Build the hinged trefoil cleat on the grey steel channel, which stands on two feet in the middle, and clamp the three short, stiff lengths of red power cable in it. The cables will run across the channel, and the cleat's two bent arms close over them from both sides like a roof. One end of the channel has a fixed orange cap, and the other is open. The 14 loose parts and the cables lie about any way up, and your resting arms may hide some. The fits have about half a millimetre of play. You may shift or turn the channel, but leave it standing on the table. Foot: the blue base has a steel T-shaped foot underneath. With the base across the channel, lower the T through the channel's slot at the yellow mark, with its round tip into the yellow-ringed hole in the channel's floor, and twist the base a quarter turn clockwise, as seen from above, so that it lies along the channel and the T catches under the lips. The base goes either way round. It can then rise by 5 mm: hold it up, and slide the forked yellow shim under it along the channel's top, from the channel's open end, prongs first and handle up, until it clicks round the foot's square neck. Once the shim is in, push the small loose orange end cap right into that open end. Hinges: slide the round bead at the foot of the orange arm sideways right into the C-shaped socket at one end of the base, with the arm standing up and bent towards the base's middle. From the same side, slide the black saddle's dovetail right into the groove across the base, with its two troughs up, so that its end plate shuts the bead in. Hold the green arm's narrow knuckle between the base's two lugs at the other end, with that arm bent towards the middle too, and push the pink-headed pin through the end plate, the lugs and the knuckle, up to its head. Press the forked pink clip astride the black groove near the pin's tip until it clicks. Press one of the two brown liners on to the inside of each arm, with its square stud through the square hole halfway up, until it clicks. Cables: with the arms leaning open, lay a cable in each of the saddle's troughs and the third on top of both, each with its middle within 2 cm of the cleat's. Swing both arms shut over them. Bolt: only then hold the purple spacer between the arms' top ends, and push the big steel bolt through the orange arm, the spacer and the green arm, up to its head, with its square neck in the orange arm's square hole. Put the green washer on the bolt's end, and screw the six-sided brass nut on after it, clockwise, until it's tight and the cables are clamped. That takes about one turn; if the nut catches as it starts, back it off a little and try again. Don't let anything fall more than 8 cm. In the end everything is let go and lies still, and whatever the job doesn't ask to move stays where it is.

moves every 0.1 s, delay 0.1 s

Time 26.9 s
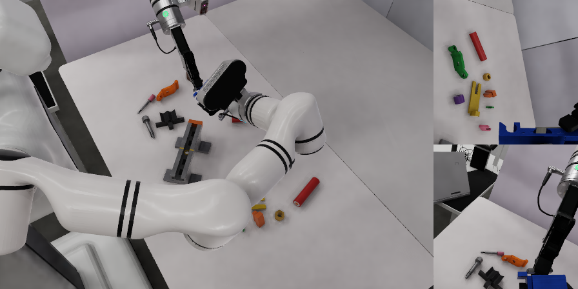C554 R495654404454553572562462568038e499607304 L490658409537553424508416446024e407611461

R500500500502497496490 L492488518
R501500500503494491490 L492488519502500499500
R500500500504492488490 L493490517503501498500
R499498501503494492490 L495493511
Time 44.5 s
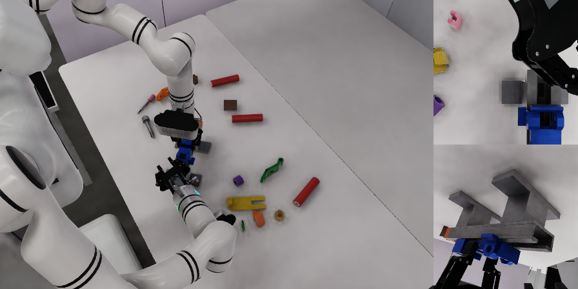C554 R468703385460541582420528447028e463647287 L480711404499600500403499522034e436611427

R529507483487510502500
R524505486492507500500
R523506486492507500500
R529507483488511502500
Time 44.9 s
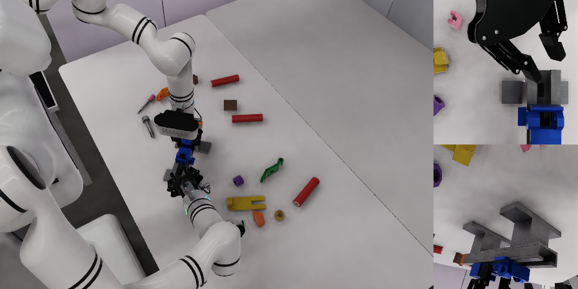C554 R478705380469552580413517454028e466643282 L480711404499600500403499522034e436611427

R523505486491508500500
R523505486492508500500
R528506483489511502500
R523504487492508500500
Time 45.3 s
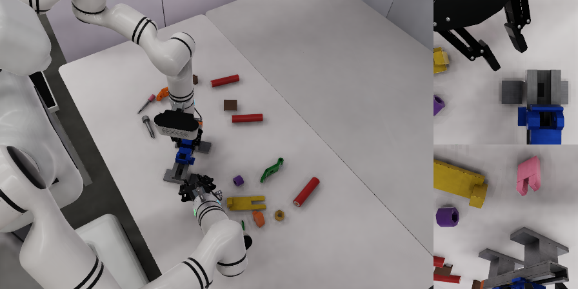C554 R488707374478563575406508466028e468640278 L480711404499600500403499522034e436611427

R523503488493508499500
R528505485491511501500
R524504487493508500500
R519502490494507499500
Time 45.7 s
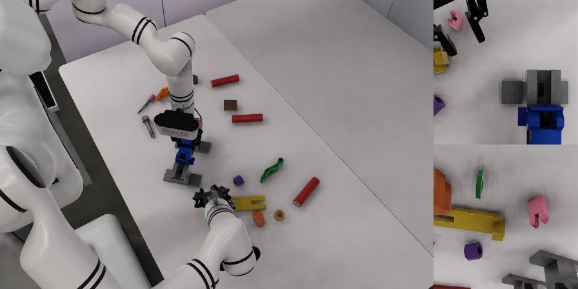C554 R497709369486570570403504477028e470637276 L480711404499600500403499522034e436611427

R519503490494508500500
R520502490494507499500e502498500
R516502492495506500500e502499501
R511501495497504500500
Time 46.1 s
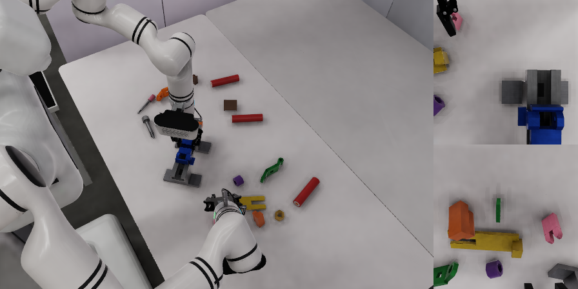C554 R504710365493575566401502487028e472636276 L480711404499600500403499522034e436611427

R509501495498504500500
R509502494497503499500
R509501495497503499500
R509500496498503499500
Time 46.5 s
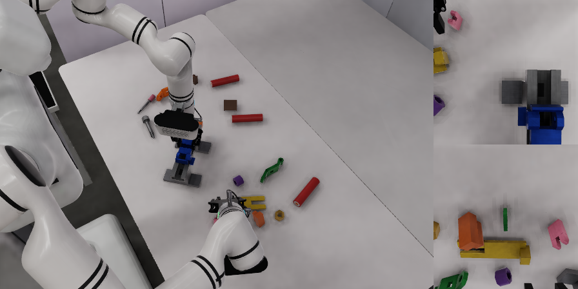C554 R507711363496578563400501493028e472635276 L480711404499600500403499522034e436611427

R509500497498503499500
R507501497498503500500
R504500498
R503500499
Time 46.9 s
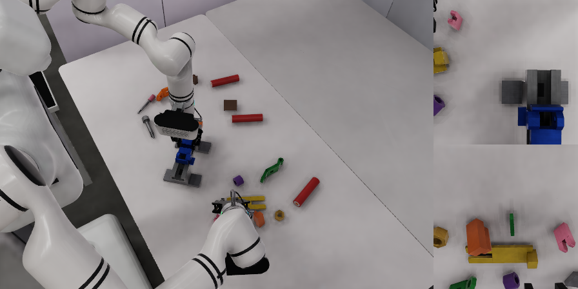C554 R509711363498579561400500496028e473634276 L480711404499600500403499522034e436611427

R502500499
R502499499
R502499499
R502500499
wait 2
R501508502
R501517505
R498521509
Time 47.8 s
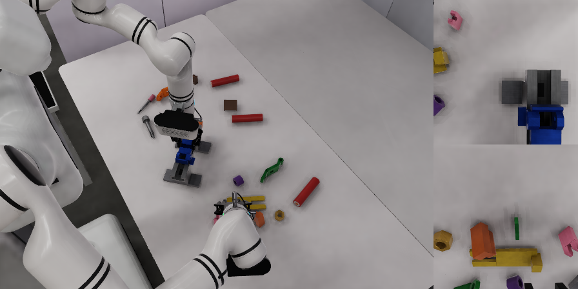C554 R510713362499579561400501496028e473635277 L480711404499600500403499522034e436611427

R498519511
R498516510
R498512509
R498509509
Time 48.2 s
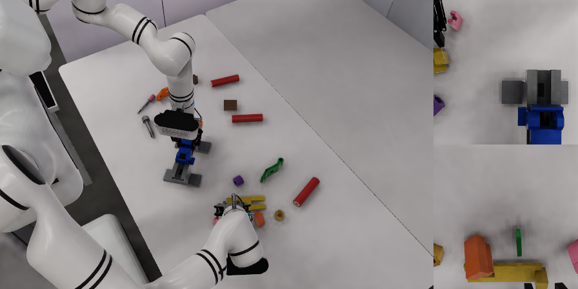C554 R510721365499579561400501497028e473638281 L480711404499600500403499522034e436611427

R498507508
R498506507
R499504504
R499504505500500500491
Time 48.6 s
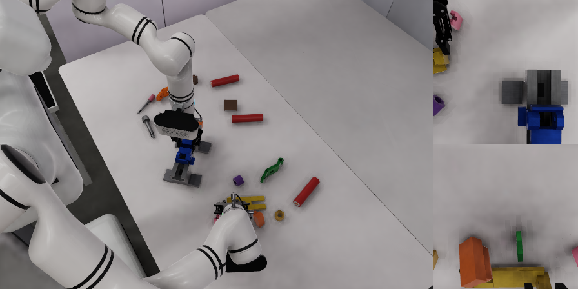C554 R510724368499579561400501497028e473639284 L480711404499600500403499522034e436611427

R499506505500500500491
R498505505500500500495
R498503504500500500493
R499502503500500500494
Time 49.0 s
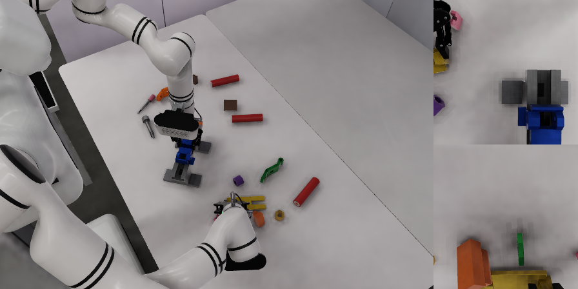C554 R510725369499580561400501497018e473640286 L480711404499600500403499522034e436611427

R499501502500500500489
R499501502500500500492
R499501502500500500493
R498500501500500500493
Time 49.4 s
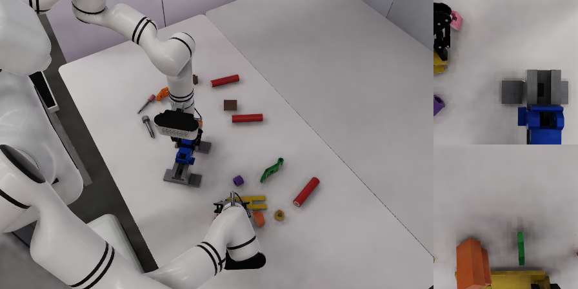C554 R510726369499580561400501497014e473640286 L480711404499600500403499522034e436611427

R498500501500500501493
hold
hold
hold
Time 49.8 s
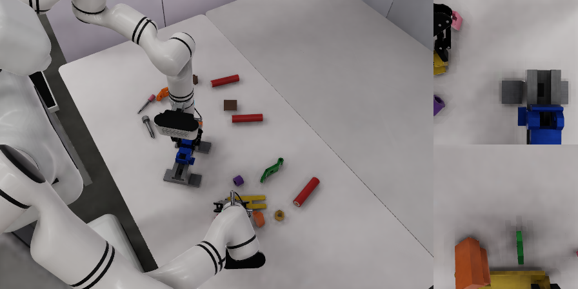C554 R510726370499580561400501497014e473640286 L480711404499600500403499522034e436611427

hold
R500492500
R499484499
R499473494500498499490
R497467488499497499490
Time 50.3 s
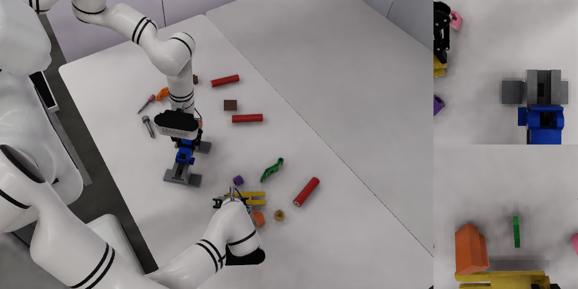C554 R508719370498579561400500496014e474638283 L480711404499600500403499522034e436611427

R492463478499495499490
R486462470499492499490
R484473466498492500490
R485482467498493500490
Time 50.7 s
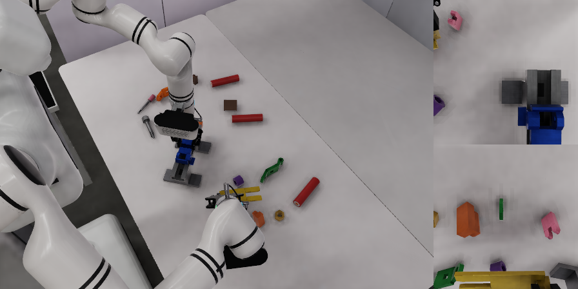C554 R503704361492580560401501485014e474631273 L480711404499600500403499522034e436611427

R484486469499493500490
R483491468499492500490
R482497467499492501490
R482499467499492501490
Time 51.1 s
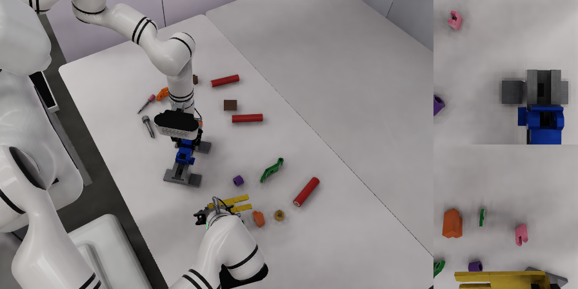C554 R496700351486580558403502474014e471627265 L480711404499600500403499522034e436611427

R482504468500493501490
R482510468500493501490e484502490
R481513469499493501490e485504493
R482517474500493501490
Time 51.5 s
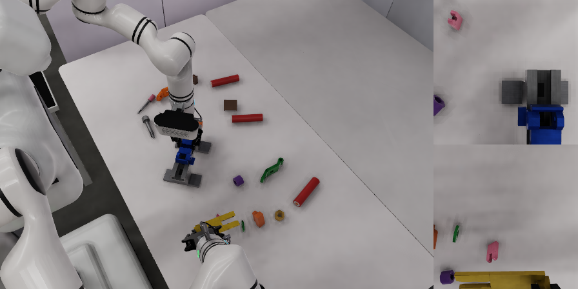C554 R488703336477580555408502460014e465626260 L480711404499600500403499522034e436611427

R485522476500494502490
R485523478500495502490
R488523485501496501490
R491523490
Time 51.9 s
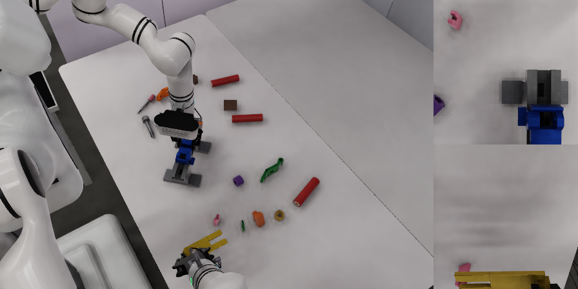C554 R482713327472580553413501451014e462628260 L480711404499600500403499522034e436611427

R493520493500499501490
R496511496
R500509499
R501511500
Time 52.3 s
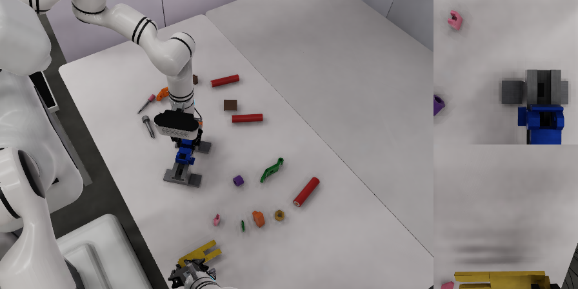C554 R480719325470580553413500450014e461631262 L480711404499600500403499522034e436611427

R500511501
R500508501
R501506501
R501507501
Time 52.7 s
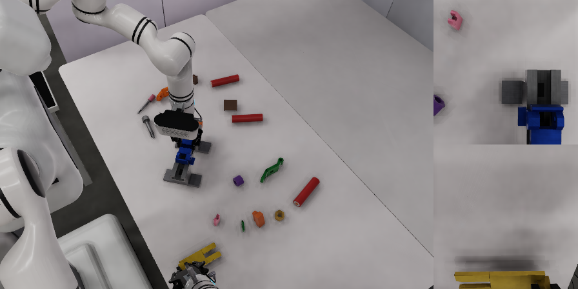C554 R480722325470580553413500451014e461632263 L480711404499600500403499522034e436611427

R501507501
R501506501
R501505501
R501502502
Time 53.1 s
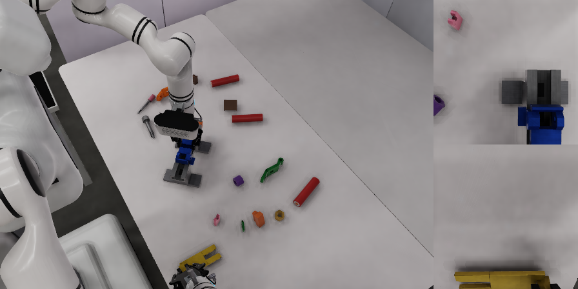C554 R480725325470580553413500451014e461633264 L480711404499600500403499522034e436611427

hold
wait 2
R501500501500500500514
R501500500500500500509
R500500500500500500506
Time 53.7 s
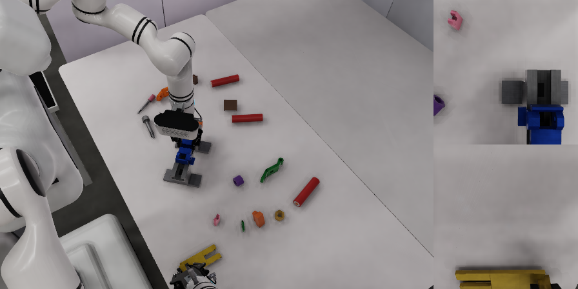C554 R480725325470580553413500451022e461634265 L480711404499600500403499522034e436611427

hold
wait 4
R501498498
R502495496
R505489492
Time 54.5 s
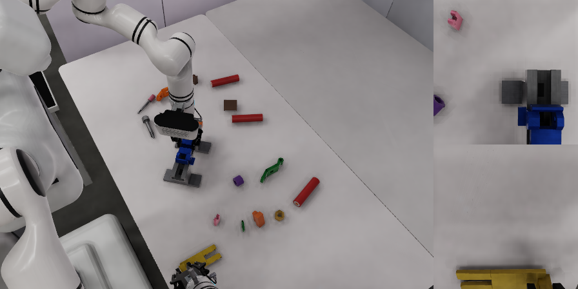C554 R480725325470580553413501450022e461633264 L480711404499600500403499522034e436611427

R506484488500499499500
R506483489501496495500
R505485490502494491500
R502490492502493488500
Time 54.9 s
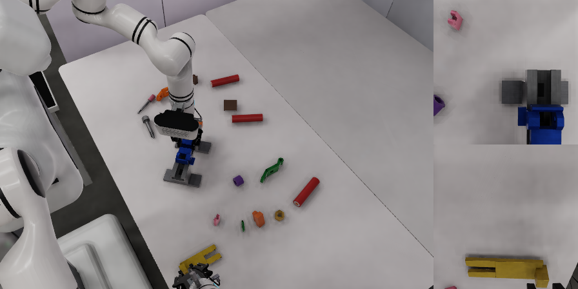C554 R483719322472580553415506447022e460630261 L480711404499600500403499522034e436611427

R501495492501492486500
R500498493500491485509
R500500493500491484509
R499502494500491484506
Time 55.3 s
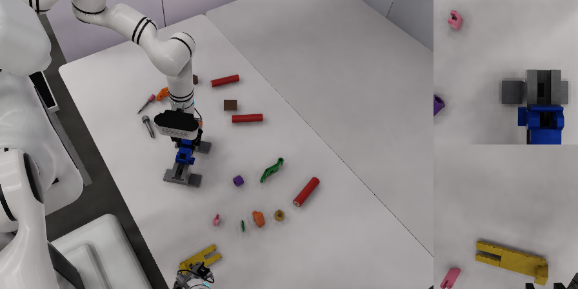C554 R483716320483584552427524437027e453627256 L480711404499600500403499522034e436611427

R498504493500492484500
R497503495500492484500
R497503495500492484500
R497503496499492484500
